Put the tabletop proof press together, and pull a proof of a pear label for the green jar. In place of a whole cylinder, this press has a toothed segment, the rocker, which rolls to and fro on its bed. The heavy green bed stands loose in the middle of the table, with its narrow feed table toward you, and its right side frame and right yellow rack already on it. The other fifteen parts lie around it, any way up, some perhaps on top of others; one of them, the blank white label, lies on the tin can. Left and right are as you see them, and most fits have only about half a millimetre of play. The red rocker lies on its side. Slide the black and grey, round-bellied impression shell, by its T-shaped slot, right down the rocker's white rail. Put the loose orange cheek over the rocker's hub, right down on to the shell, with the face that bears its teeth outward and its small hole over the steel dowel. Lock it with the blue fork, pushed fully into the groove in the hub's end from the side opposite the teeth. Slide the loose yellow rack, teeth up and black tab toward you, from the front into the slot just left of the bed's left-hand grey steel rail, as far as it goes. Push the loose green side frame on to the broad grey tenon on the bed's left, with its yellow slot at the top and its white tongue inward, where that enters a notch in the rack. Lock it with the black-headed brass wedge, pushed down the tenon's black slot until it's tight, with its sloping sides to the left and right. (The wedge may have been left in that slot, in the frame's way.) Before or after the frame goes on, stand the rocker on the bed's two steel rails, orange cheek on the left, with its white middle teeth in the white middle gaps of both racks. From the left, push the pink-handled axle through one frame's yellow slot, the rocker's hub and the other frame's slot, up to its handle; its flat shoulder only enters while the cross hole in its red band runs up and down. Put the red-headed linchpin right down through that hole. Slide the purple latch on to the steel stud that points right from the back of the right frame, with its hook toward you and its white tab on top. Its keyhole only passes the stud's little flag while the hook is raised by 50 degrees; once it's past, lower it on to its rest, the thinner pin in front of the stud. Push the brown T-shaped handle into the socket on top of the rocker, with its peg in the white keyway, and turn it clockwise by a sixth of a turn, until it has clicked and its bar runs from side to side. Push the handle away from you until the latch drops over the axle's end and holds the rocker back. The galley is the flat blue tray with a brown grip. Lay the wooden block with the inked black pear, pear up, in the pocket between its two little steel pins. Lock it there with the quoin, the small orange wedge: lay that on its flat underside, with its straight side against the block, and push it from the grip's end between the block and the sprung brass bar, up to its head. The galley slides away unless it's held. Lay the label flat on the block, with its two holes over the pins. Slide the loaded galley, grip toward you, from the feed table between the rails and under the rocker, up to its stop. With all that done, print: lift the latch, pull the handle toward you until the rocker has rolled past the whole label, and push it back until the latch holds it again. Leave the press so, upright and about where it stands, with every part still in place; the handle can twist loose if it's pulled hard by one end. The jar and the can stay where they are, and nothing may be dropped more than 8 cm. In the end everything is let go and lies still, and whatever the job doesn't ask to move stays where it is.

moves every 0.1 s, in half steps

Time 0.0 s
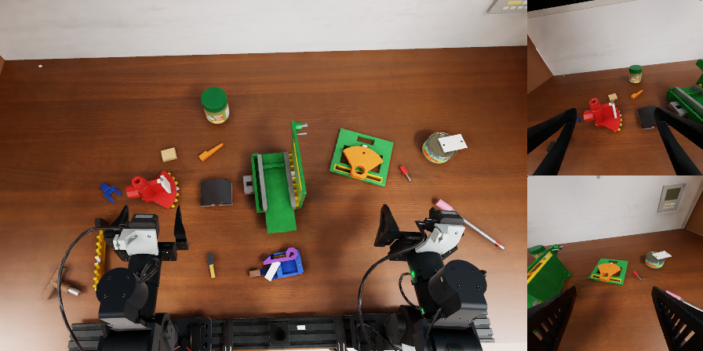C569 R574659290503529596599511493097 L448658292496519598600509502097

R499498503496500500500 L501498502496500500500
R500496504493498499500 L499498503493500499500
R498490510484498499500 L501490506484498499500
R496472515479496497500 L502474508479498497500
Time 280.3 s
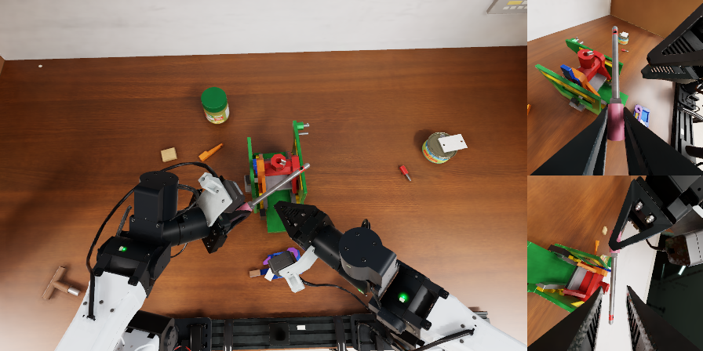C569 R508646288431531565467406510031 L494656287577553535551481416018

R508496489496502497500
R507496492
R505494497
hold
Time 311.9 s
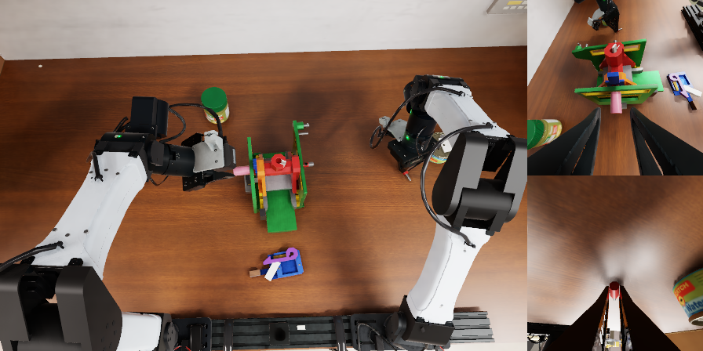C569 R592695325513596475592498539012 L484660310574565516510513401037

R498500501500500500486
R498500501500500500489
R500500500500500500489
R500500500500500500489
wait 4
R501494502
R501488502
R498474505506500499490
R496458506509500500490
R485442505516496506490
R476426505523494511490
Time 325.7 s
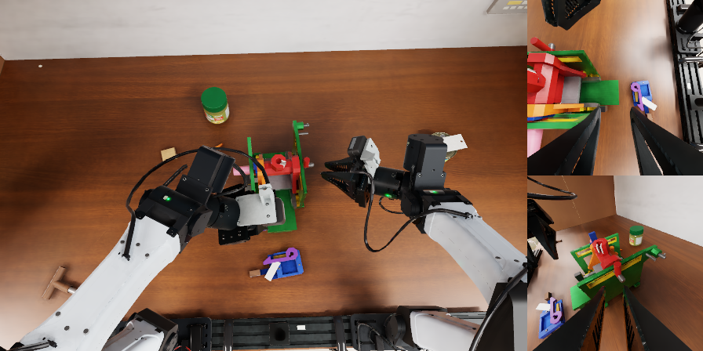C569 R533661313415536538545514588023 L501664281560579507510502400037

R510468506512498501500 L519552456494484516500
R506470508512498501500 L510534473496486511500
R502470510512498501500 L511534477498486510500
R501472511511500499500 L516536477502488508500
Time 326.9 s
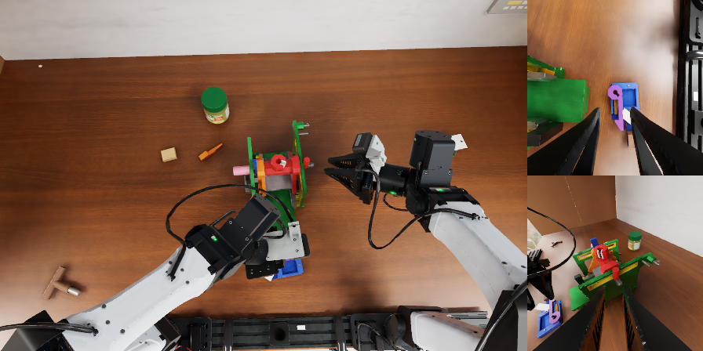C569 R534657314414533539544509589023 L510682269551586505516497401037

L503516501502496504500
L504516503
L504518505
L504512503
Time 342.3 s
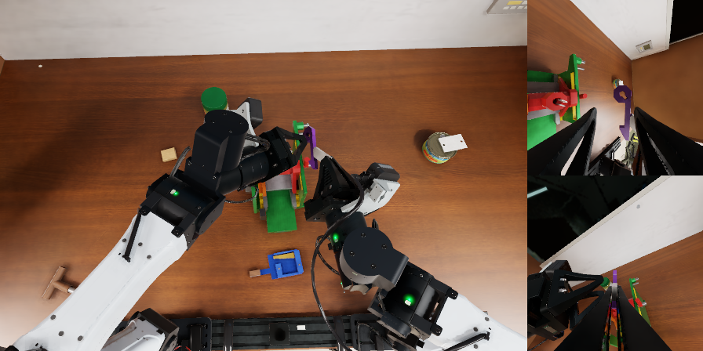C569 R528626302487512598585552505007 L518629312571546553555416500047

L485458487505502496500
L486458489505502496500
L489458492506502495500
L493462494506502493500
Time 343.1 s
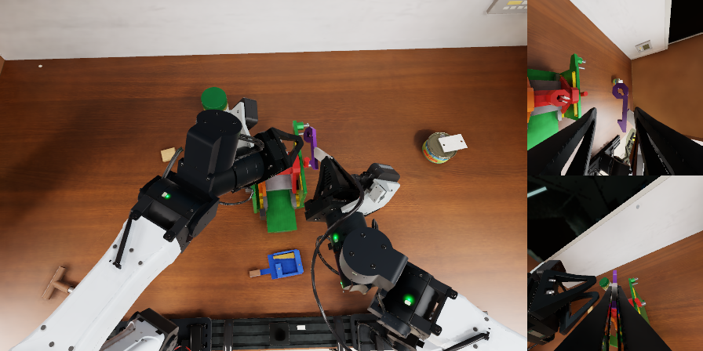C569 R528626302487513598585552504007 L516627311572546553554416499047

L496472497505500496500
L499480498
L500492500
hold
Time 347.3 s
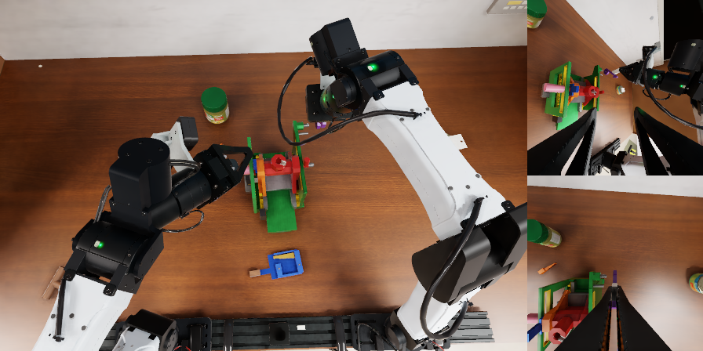C569 R533647341498590544600499506007 L495624304564544563552415505047

R486510498
R490504498
R495500498
R496498500
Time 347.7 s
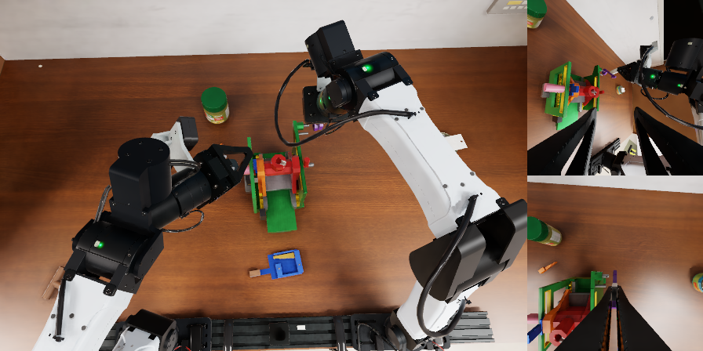C569 R532648340498590543600499507007 L495624304564544563552415505047

hold
hold
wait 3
R497498499
R493498499
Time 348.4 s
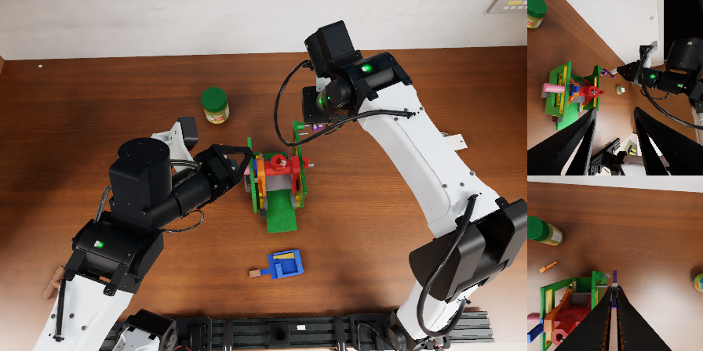C569 R531648340497591542600500507007 L495624304564544563552415505047

R491496500
R489496501503500501493
R490494502
R490494502502502499493
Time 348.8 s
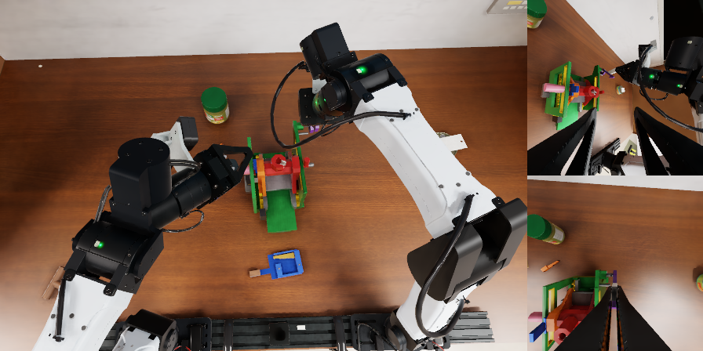C569 R530649340497591542600500507007 L495624304564544563552415505047

R491494504
R486492504
R489490501
R491488500
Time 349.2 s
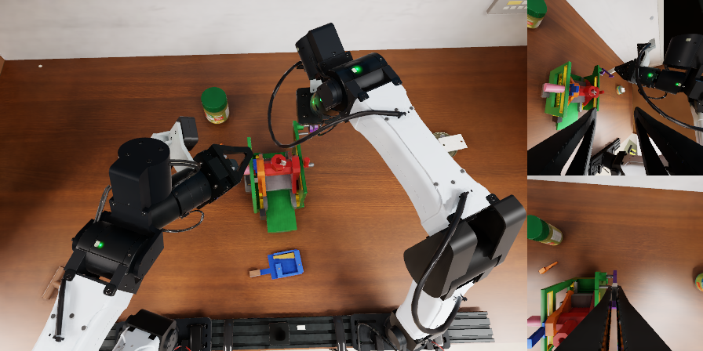C569 R529649340499591542600498506007 L495624304564544563552415505047

R491488500
R491488500
R491488500
R494488501
R494490501
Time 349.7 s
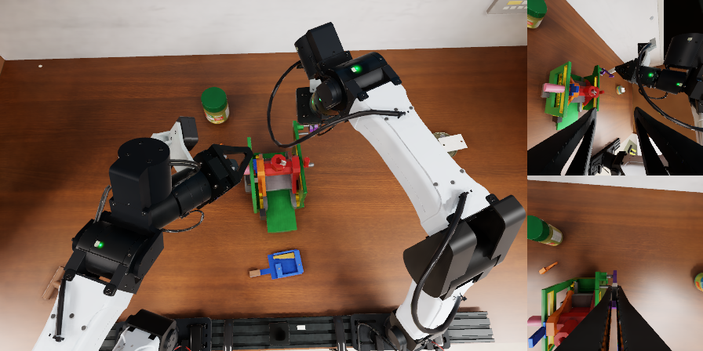C569 R529649340499591542600498506007 L495624304564544563552415505047

R494492501
R494494501
R496496500
hold
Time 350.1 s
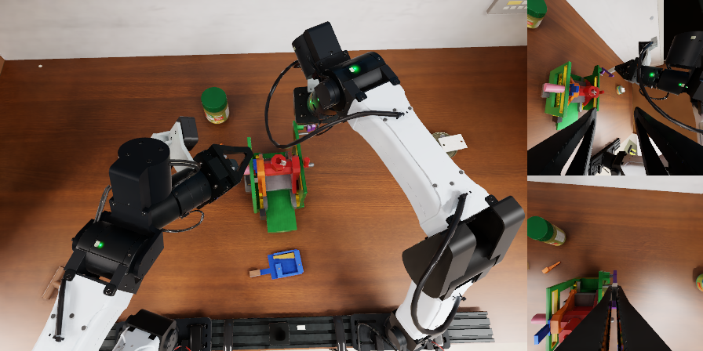C569 R528648340498590543600499507007 L495624304564544563552415505047

R504498503
R505498502
R504498503
R503498501
R504498503
R503498501
R503498501
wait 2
R498498501
R496498500
R493498499
R491498500
R487498500
R484498499
R487498500
R489498501
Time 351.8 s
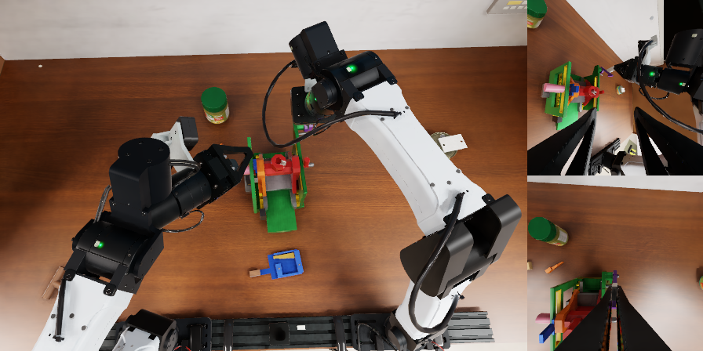C569 R526648340497591542600500507007 L495624304564544563552415505047

R493498499
R495498498
R495498498
R495498498
R495498498
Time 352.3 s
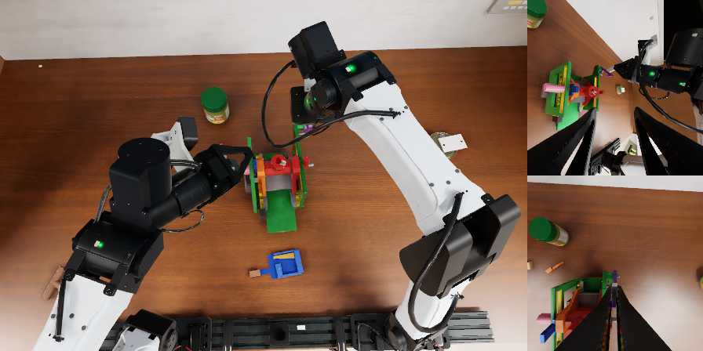C569 R526648340498591542600500507007 L495624304564544563552415505047

R496498500
R496498500
hold
hold
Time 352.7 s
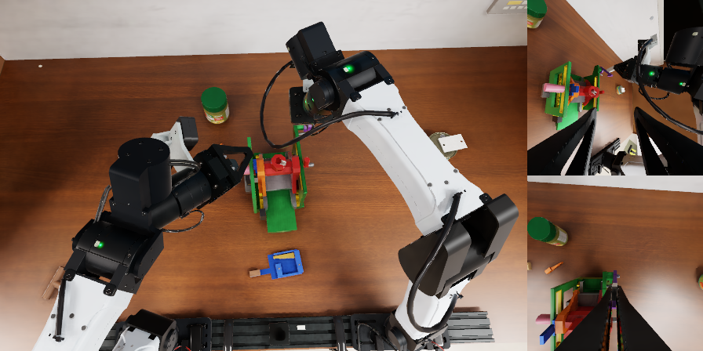C569 R526648340499590543600499506007 L495624304564544563552415505047

hold
hold
R499500494510500502493
R501500488519500502493
R503504479529500502493
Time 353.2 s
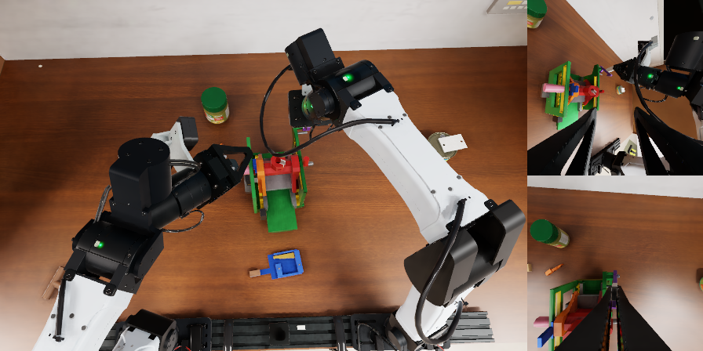C569 R525648339498587548600499507007 L495624304564544563552415505047

R508506474534502502493
R510508471537502503493
R513508467537502503493
R513510467538502502493
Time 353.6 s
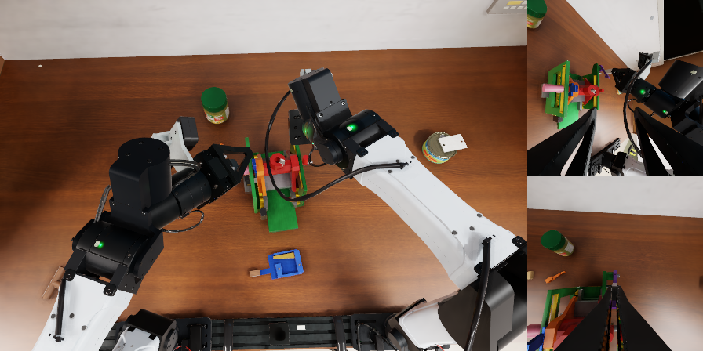C569 R525650336495574567600500507007 L495624304564544563552415505047

R514512469538502500493
R514514469538502500493
R514514469538502500493
R515516471538502500493
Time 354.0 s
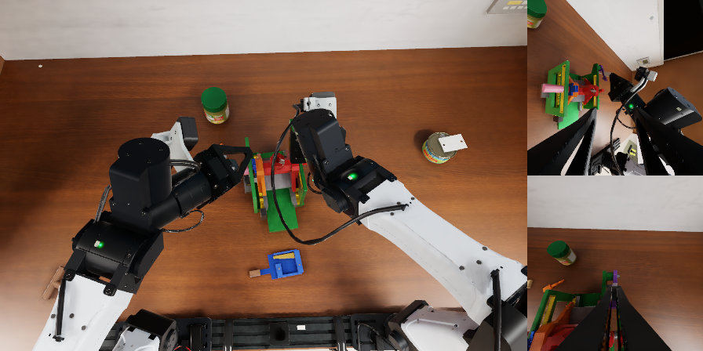C569 R525652333494557582600502505007 L495624304564544563552415505047

R516516473535500499493
R516512477524500495493
R515510480520500495493
R515512480521500497493
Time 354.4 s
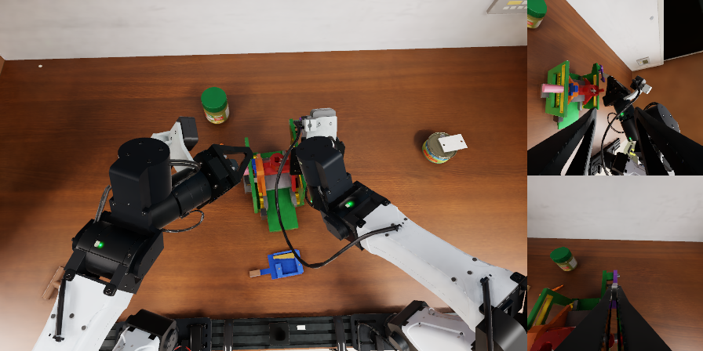C569 R525654331494543590600502506007 L495624304564544563552415505047

R515514480523500498493
R515514480525500497493
R515514480525502497493
R512510483515502495493
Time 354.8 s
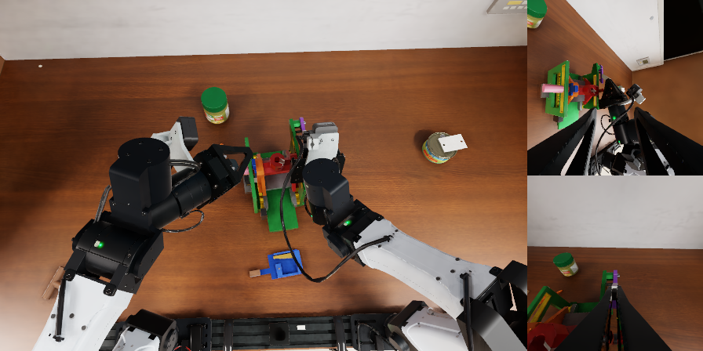C569 R525655329493530595600503507007 L495624304564544563552415506047

R511506486508502494493
R512504488504502494493
R512504488
R512504488
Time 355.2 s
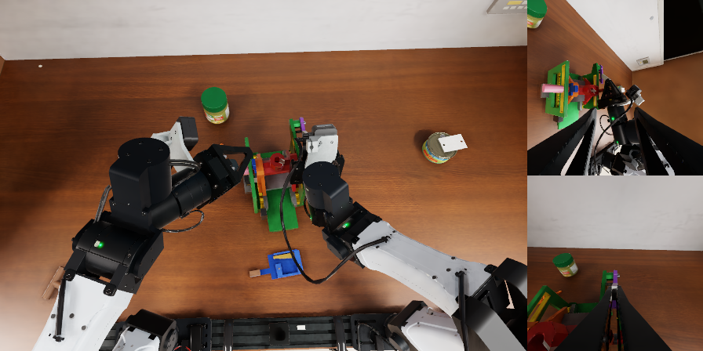C569 R525656329493529595600503507007 L495624304564544563552415506047

R512504488
R511502490
R510502493
R508502494
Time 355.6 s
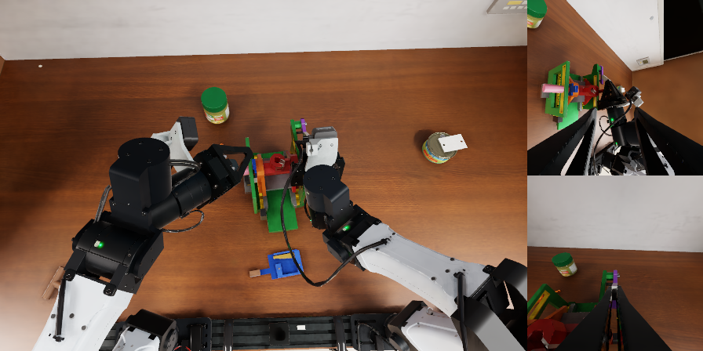C569 R526656328493528596600501506007 L495624304564544563552415506047

R506500495
R505500497
R504500498
hold
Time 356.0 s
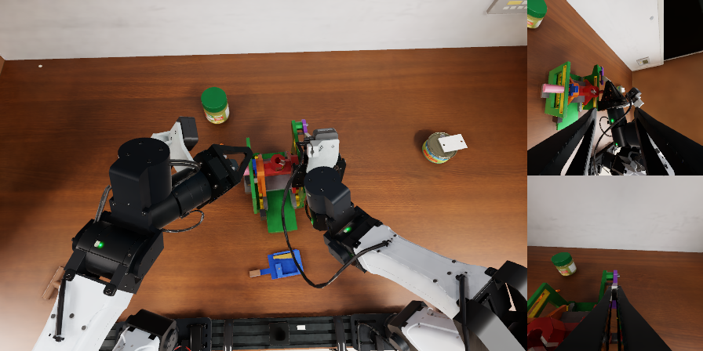C569 R526656328494528596600501506007 L495624304564544563552415506047

hold
hold
R503500501500500500519
R501500502500500500519
R501502502498500501514
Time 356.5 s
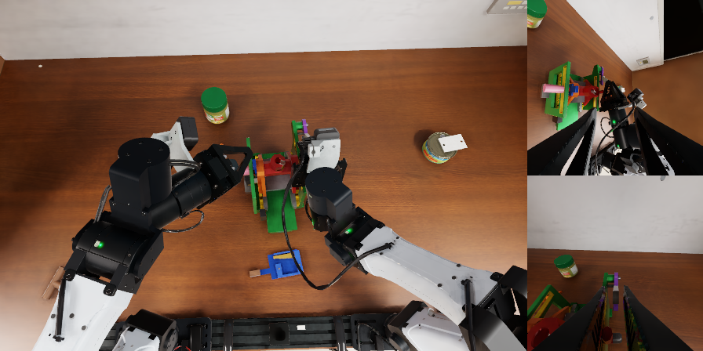C569 R526654327493526596600502507025 L495624304564544563552415506047

R504514503
R502516504
R502514504
R504512503 L489506496499498503540
R503508501 L480512490498494505540
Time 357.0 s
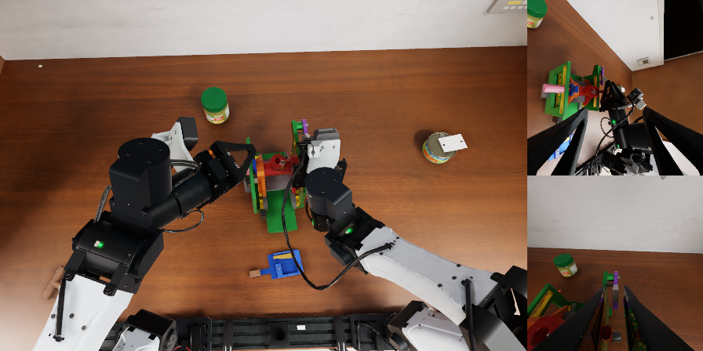C569 R526654327493527596600501506025 L495624304564544563553415506078

R501500493495500498500 L457524478494488512528
R501494484494500496500 L435528471494480516511
R501482488 L444516480500482513505
R499468485502500504500 L440518482501482517500
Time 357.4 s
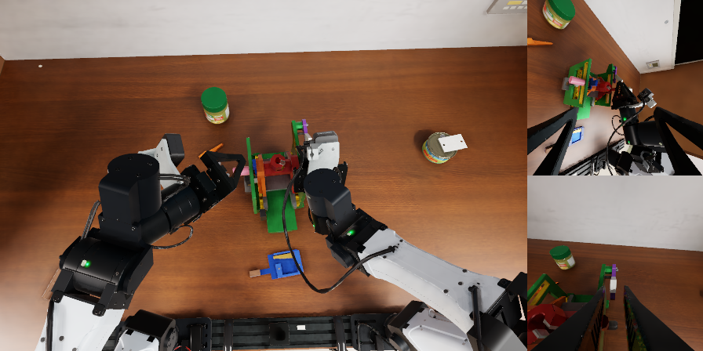C569 R527657325495533594600497507025 L487629299557551564556419515096

R499470478500502500500 L432530479496480520500
R497466475500502500500 L423538472495478522500
R498464477501502502500 L420534471496476524500
R500462480502502504500 L419534470496478524500
